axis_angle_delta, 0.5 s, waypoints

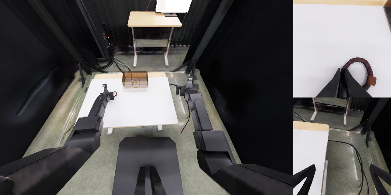R 612 -272 160, 86 -8 -51, 1 -99 16, 99. L 630 349 16, 72 8 -69, 11 -99 0, 8. Base. Camera 218 22 660, 51 -1 -86, 0 -100 1

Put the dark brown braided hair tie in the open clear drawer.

left position: -0.8 -0.7 3.6; rotation: -0.64 -0.22 0.73 1.0; gripper: 0.0
